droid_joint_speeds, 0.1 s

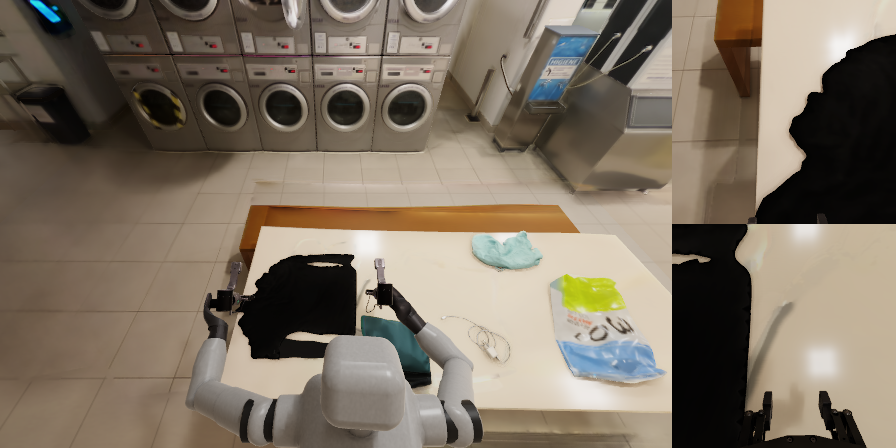R joints 39 26 -47 -89 101 43 -71, 532 -129 133, 50 2 -86, -2 -100 -3, 45. L joints -26 49 20 -66 -45 54 -9, 528 487 81, 51 1 -86, 1 -100 0, 59. Camera -88 53 1289, 67 0 -74, 0 -100 0

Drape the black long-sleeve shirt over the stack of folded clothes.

[0.19, -0.72, -0.33, 0.98, -0.56, -0.38, 0.40, 0.34, -0.10, -0.08, 0.19, 0.41, 0.13, -0.30, -0.19, 0.16]
